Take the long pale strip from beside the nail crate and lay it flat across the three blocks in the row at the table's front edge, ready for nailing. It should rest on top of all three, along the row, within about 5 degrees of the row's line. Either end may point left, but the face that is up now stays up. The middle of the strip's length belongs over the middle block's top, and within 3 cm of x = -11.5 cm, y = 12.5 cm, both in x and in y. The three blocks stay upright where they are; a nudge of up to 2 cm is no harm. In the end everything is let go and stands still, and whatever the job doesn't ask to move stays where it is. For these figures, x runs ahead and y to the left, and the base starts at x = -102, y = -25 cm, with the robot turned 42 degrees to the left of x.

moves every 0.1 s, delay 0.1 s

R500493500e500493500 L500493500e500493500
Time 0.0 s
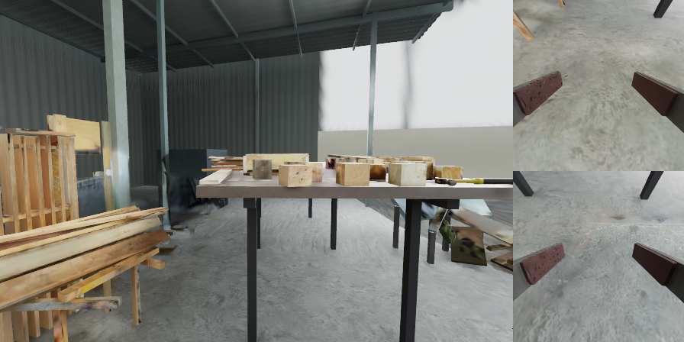C504 R603687382502569572600498499094e604644259 L398697372500567574600500500094e393646247 E500504

R504487499e501486499 L497486500e499486499
R504484499e502483499 L497483500e499483499
R502484500e501483500 L498483500e499483499
R502484499e501482499 L497482500e499482499
R502483499e501482499 L497482499e499482499
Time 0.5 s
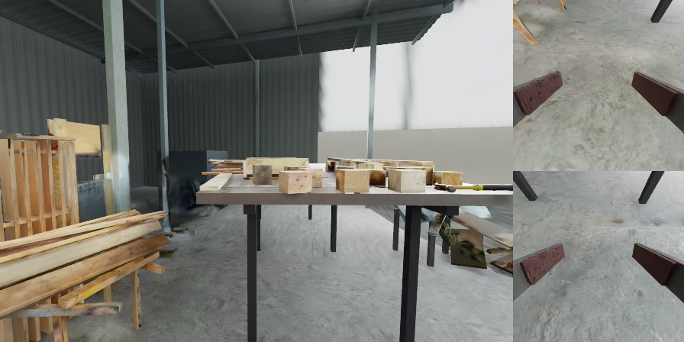C504 R603687382502569573600498499094e604645259 L398697372500567574600500500094e393647247 E500504

R503483499e501483500 L498483499e499483499
R503483500e501483500 L498483500e499483500
R502484500e501482500 L498483500e500482500
R502484499e501482499 L498483500e500482499
R502483499e500483499 L498482500e499482499
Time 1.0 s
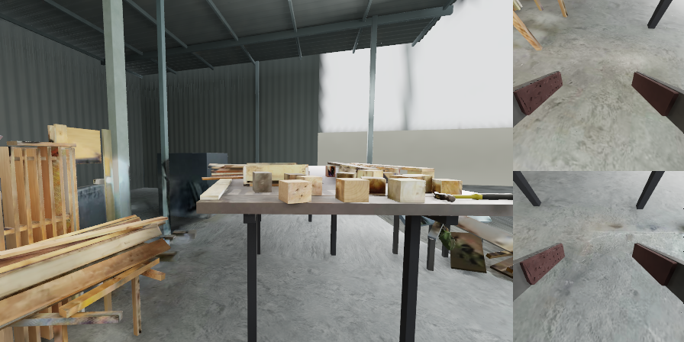C504 R603687382502569573600498499094e604645259 L398697372500567574600500500094e393647247 E500504

R502483500e500483500 L498482499e499483499
R503483500e501483500 L498483500e499483499
R503484499e501482499 L498483500e499482500
R502484499e501482499 L498482500e499482499
R502483499e501483500 L497482500e499483499
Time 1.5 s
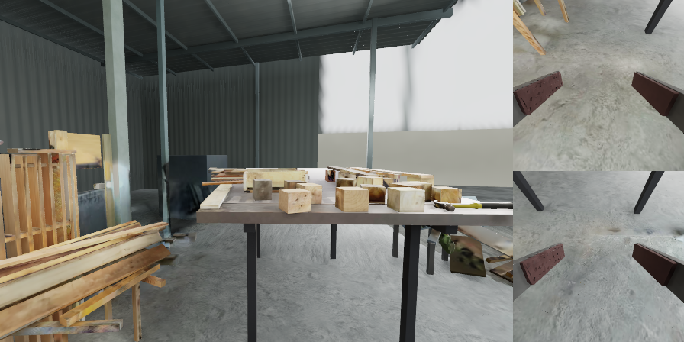C504 R603687382502569573600498499094e604645259 L398697372500567574600500500094e393647247 E500504

R503483500e501483500 L497483500e499483499
R502484500e501482500 L498483499e500482499
R502484499e501482499 L498482499e500482499
R503483499e501483499 L498482500e499483500
R503483499e501483500 L498483500e499483500
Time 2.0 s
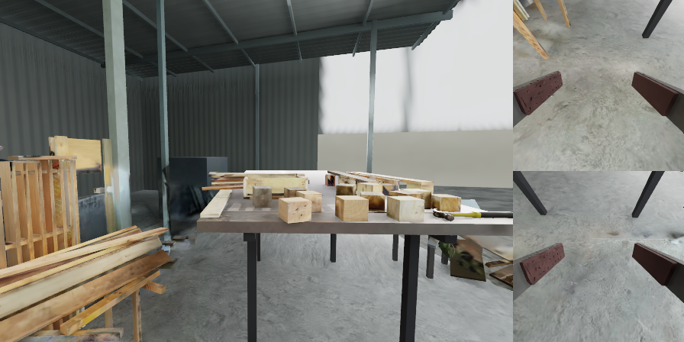C504 R603687382502569573600498499094e604645259 L398697372500567574600500500094e393647247 E500504

R502484500e501482500 L498483500e499482500
R502484500e501482500 L498483500e499482499
R502483499e501483499 L498483500e499483499
R502483499e501483499 L497483499e499483499
R503483499e501482500 L498482500e500482499
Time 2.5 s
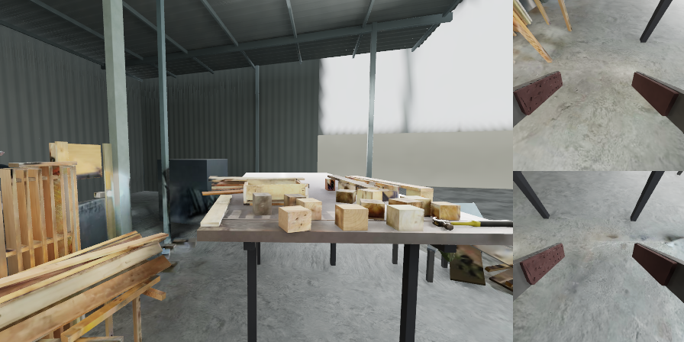C504 R603687382502569573600498499094e604645259 L398697372500567574600500500094e393647247 E500504

R503483500e501482500 L499482500e500482500
R502484500e500483500 L499482500e499483500
R502484499e500483499 L498483500e499483500
R502483499e501483499 L498483500e500482499
R502483499e501482500 L499482500e500482500
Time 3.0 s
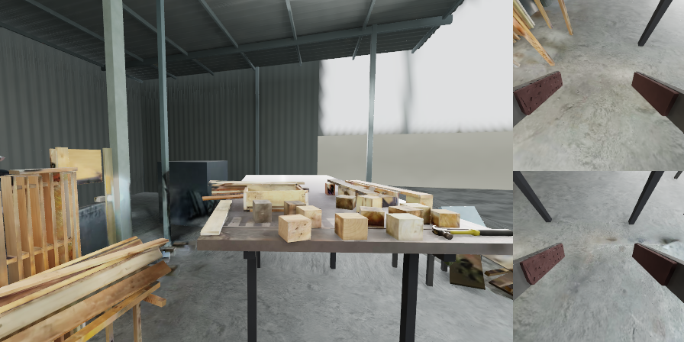C504 R603687382502569573600498499094e604645259 L398697372500567574600500500094e393647247 E500504

R503484500e501482500 L499483500e500483499
R503484500e501483500 L499483500e499483500
R502483499e501483499 L498482500e499483499
R502483499e501482499 L498483499e500482499
R502484499e501482499 L499483499e500482499
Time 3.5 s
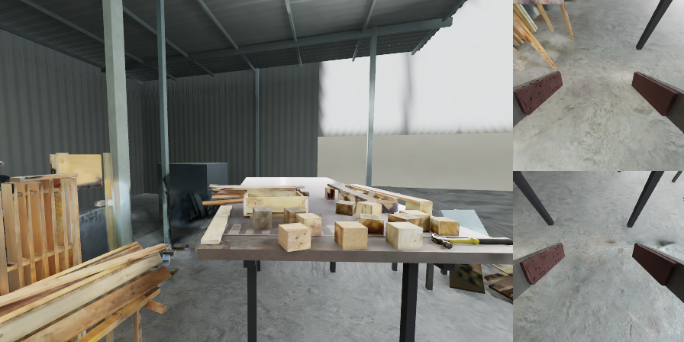C504 R603687382502569573600498499094e604645259 L398697372500567574600500500094e393647247 E500504

R502484499e501483499 L499482500e499483500
R503483500e501483500 L499483500e499483500
R503483500e501482500 L499483500e500482500
R502484499e501482499 L498483500e500482500
R502484499e501483499 L498482500e499483500
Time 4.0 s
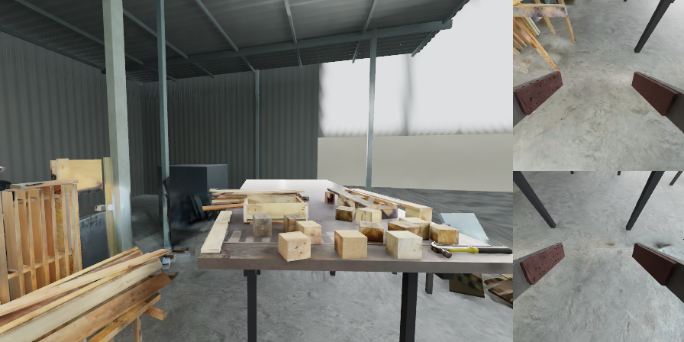C504 R603687382502569573600498499094e604645259 L398697372500567574600500500094e393647247 E500504

R503483499e501483500 L499482500e499483500
R502483500e501483500 L499483500e500483500
R502484500e501482500 L498483500e500482499
R503484499e501482499 L498483499e500482499
R502483499e500483499 L499483499e499482499
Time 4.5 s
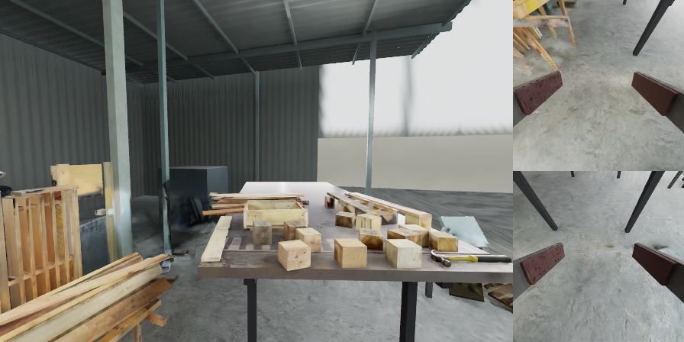C504 R603687382502569573600498499094e604645259 L398697372500567574600500500094e393647247 E500504

R502483499e500483500 L499483500e499483500
R502483500e501483500 L498482500e500483500
R503484500e501482500 L499482500e500482500
R503484499e501482499 L499483500e499482500
R502483499e501483499 L499483500e499483500
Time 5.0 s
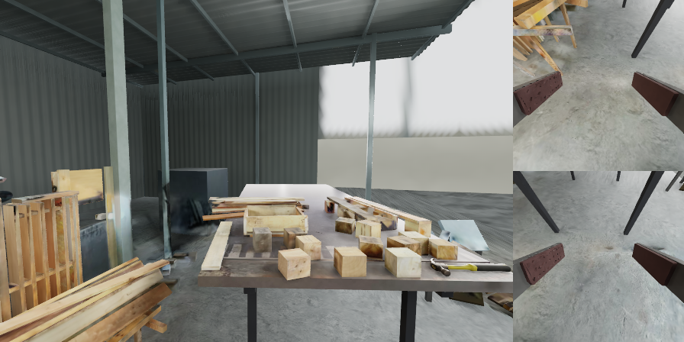C504 R603687382502569573600498499094e604645259 L398697372500567574600500500094e393647247 E500504

R502483500e501483500 L499483500e500483500
R503484499e501482499 L498483500e500482499
R503484499e501482499 L498482500e500482499
R502484499e501483500 L499482499e499483499
R502483500e501483500 L499483499e499483499
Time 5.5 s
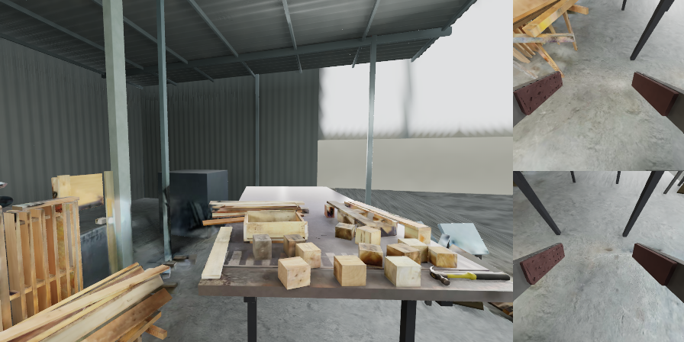C504 R603687382502569573600498499094e604645259 L398697372500567574600500500094e393647247 E500504

R502483500e501482500 L498483500e500482500
R502489499e501488499 L498489500e500488500
R503497499e501496499 L499496500e499496500
R503501499e501499499 Le499499500
R502501499e501499500 Le500499500
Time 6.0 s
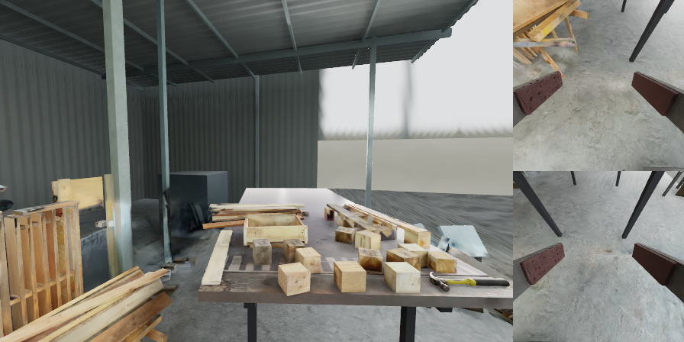C504 R603687382502569573600498499094e604645259 L398697372500567574600500500094e393647247 E502507

Re500499500 Le500499500
R502500500e500499500 Le500499500
R502500500
R503500499
R503500499
R502501500
R502501500
R503500499
R503500499
R502501499
R502501500
R502501500
R502500499
R502500499
R503501499
R503501499 E600654
R502501500 E600654
R502500500 E553606
R502500499 E511536
R502501498 E501505
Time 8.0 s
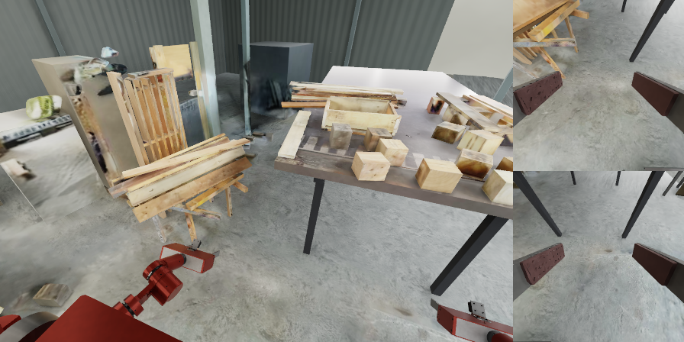C535 R644682331527569568594498465094e603640216 L448692392525567570594500466094e400642276 E520534

R502501498
R502500499 L498496506e497499506
R502500499 L490487522500499501500e490496523
R502500499 L479474542500497501500e482491544
R502501499 L466458560501494502500e474482561
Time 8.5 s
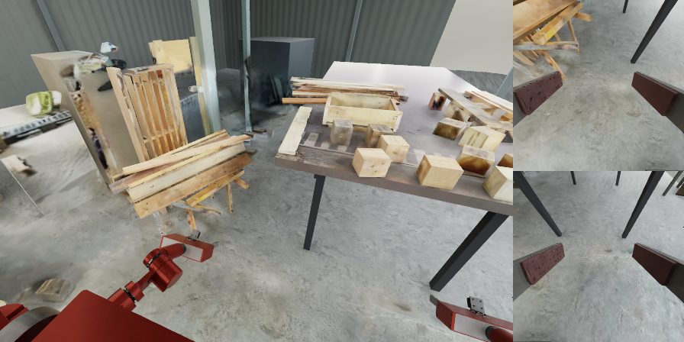C535 R644682331527569568594498465094e603639215 L445687399524567570595500467094e397639284 E520535

R502501498 L452439572502492503500e468469572
R502500498 L438423575501489503500e464456576
R502500499 L426407571501485502500e461442572
R502501499 L417395560503483501500e460432561
R502501499 L413391543503481500500e460429546
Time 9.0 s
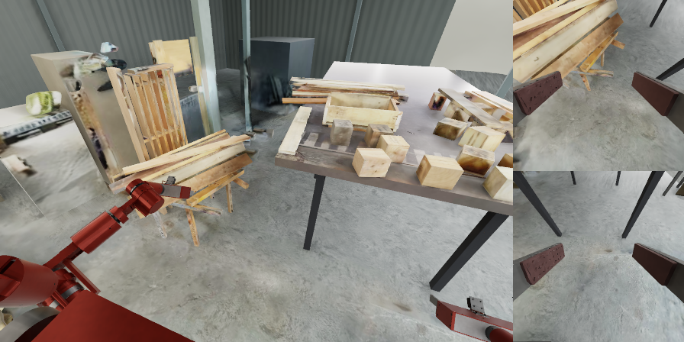C535 R644682331527569568594498465094e603639215 L413649435505567574599504489094e380618319 E520535

R502500499 L416396526502481499500e464430532
R502500498 L427409512502484497500e469439519
R502501498 L444431502502487497500e476454508
R502501499 L467459498502492498500e486473503
R502500499 L488485498e495491500
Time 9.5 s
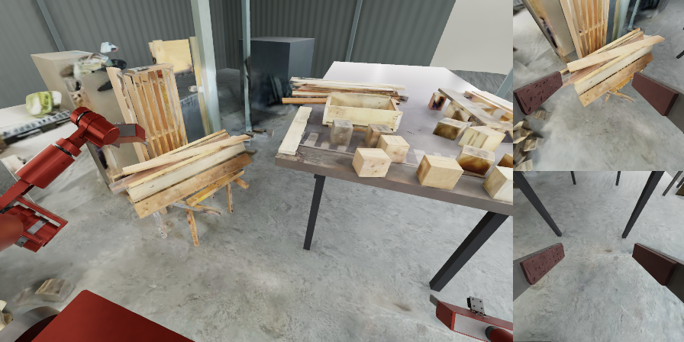C535 R644682331527569568594498465094e603639215 L375603445485564575598501518094e364588334 E520535

R502500499 L498498499
R502501499
R502501498
R502500498
R502501499
R502501499
R502500498
R502500498
R502501499
R502501499
R502500499
R502500499
R502501499
R502501498 B505499495
R502501498 B510498490
R502501499 B514497486
R502500499 B517496483
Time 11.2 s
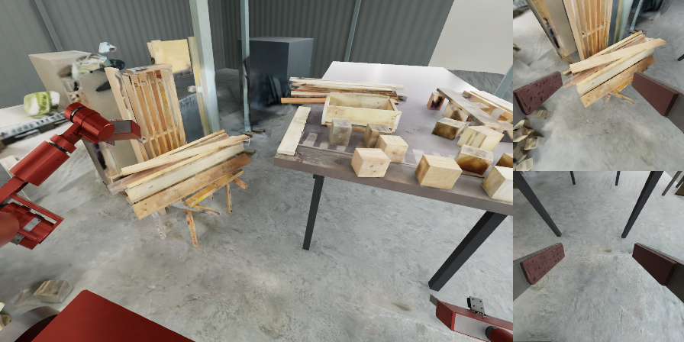C535 R644682331527569568594498465094e603639215 L373602444484564575598500520094e362586333 E520535

R502500498 B518496482
R502501499 B518496482
R502501499 B518496481
R502500499 B517495481
R502500498 B517495481
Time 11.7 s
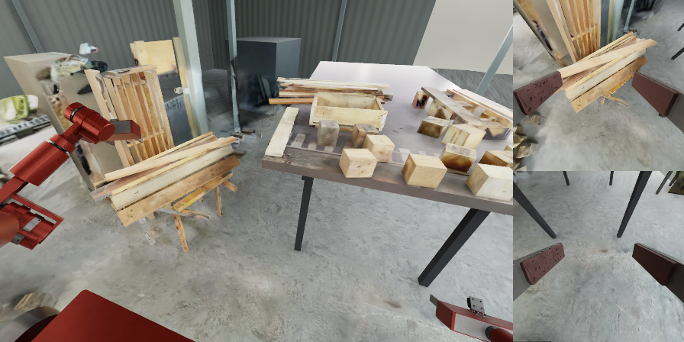C535 R644682331527569568594498465094e603639215 L373602444484564575598500520094e362586333 E520535

R502500498 B517495481
R502501499 B518496482
R502501499 B518496482
R502501499 B518496482
R502501498 B517496481
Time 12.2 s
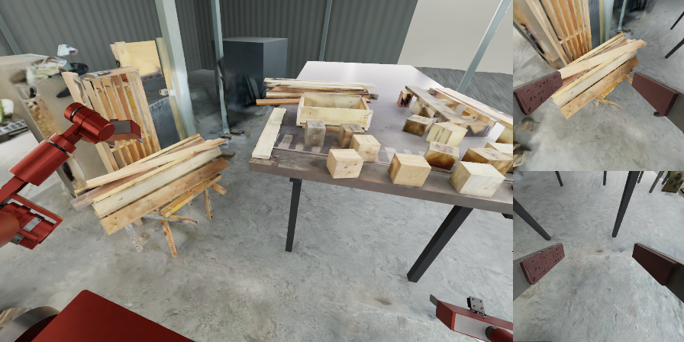C535 R644682331527569568594498465094e603639215 L373602444484564575598500520094e362586333 E520535

R502500498 B517496481
R502500499 B517496481
R502501499 B518496481
R502501499 B518495481
R502501499 B518495482
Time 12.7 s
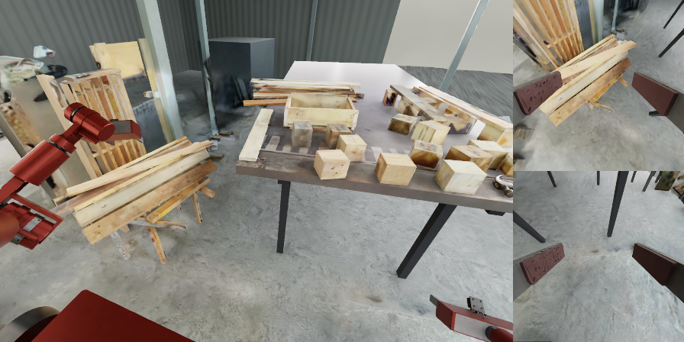C535 R644682331527569568594498465094e603639215 L373602444484564575598500520094e362586333 E520535

R502500499 B518495482
R502500498 B517496482
R502501498 B517496482
R502501499 B517496481
R502500499 B518496481
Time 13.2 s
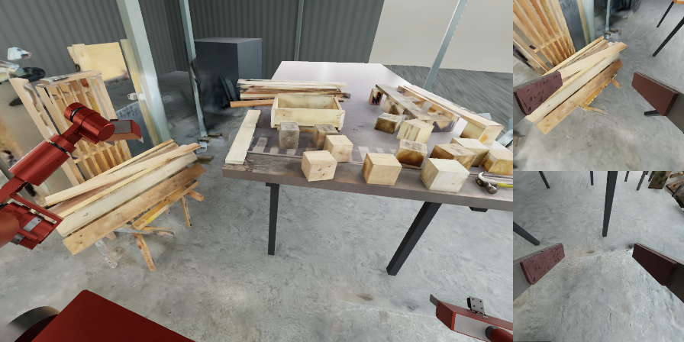C535 R644682331527569568594498465094e603639215 L373602444484564575598500520094e362586333 E520535

R502501498 B518496481
R502501498 B518496481
R502500499 B518496482
R502500499 B517496482
R502501499 B517496482
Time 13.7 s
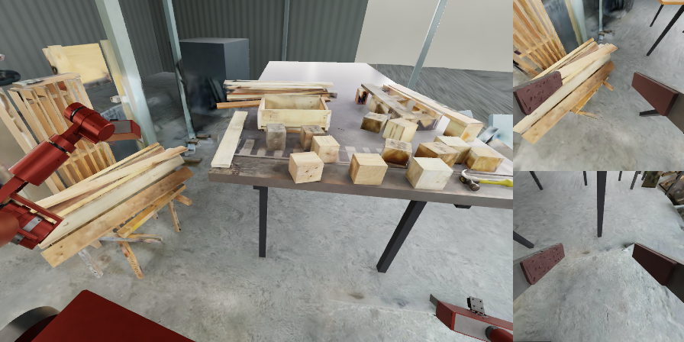C535 R644682331527569568594498465094e603639215 L373602444484564575598500520094e362586333 E520535

R502501498 B517496481
R502500498 B518496481
R502501499 B518496481
R502501499 B518495481
R502500499 B518495482
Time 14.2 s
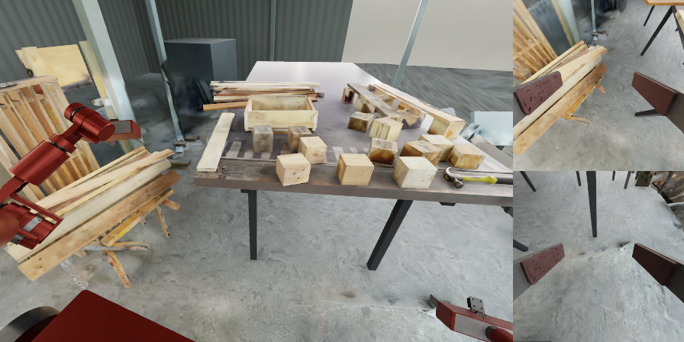C535 R644682331527569568594498465094e603639215 L373602444484564575598500520094e362586333 E520535

R502500498 B518496481
R502501498 B518496481
R502501499 B517496481
R502501499 B517496481
R502501498 B517496482
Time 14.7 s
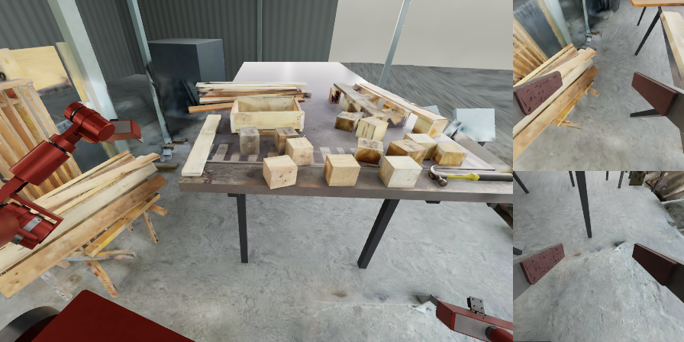C535 R644682331527569568594498465094e603639215 L373602444484564575598500520094e362586333 E520535

R502500499 B518496482
R502500499 B518496482
R502501499 B518496481
R502501498 B518496481
R502500498 B518496481
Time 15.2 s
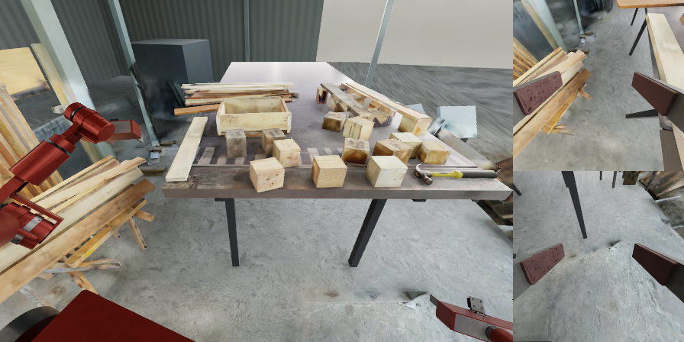C535 R644682331527569568594498465094e603639215 L373602444484564575598500520094e362586333 E520535

R502500499 B518496482
R502501499 B517496482
R502501499 B517496482
R502501498 B517496481
R502500499 B518496481
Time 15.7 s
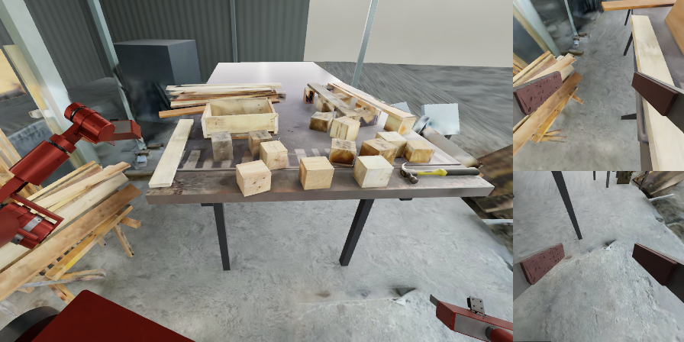C535 R644682331527569568594498465094e603639215 L373602444484564575598500520094e362586333 E520535

R502500499 B518496481
R502501498 B518496481
R502501498 B518496481
R502500499 B518496481
R502500499 B518496482
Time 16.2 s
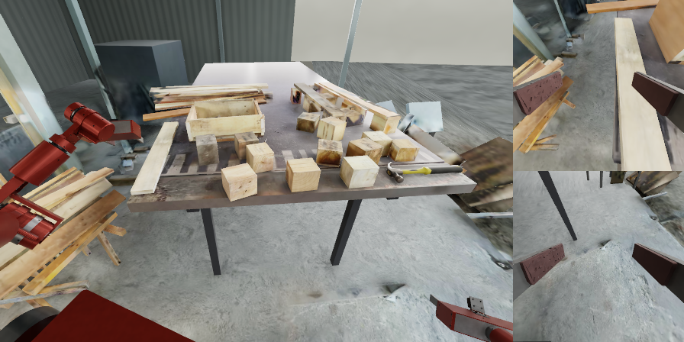C535 R644682331527569568594498465094e603639215 L373602444484564575598500520094e362586333 E520535

R502501499 B517496482
R502501499 B517496482
R502501498 B517496482
R502501498 B513497487
R502500499 B508498492
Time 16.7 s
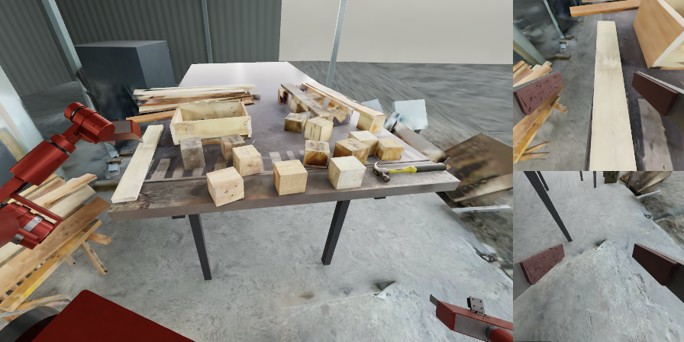C535 R644682331527569568594498465094e602639215 L373602444484564575598500520094e362586333 E520535

R502500499
R502501498
R502501498
R502501499
R502501499
R502500499 L500502506
R502500499 L500504511
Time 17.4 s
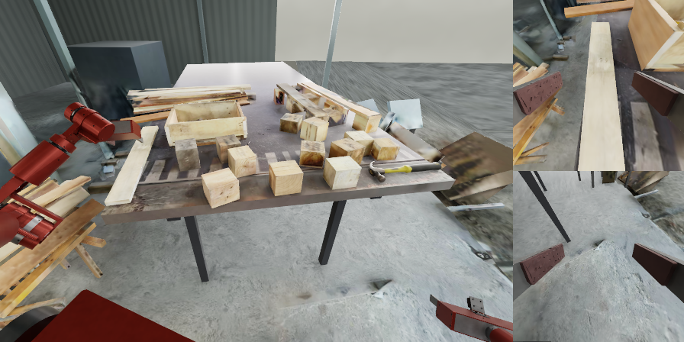C535 R644682331527569568594498465094e603639215 L373602445485565575598500520094e363586334 E520535

R502501499 L500513518
R502501498 L499521524
R502500498 L500528517
R502501499 L501532508499501500500
R502501499 L500526503
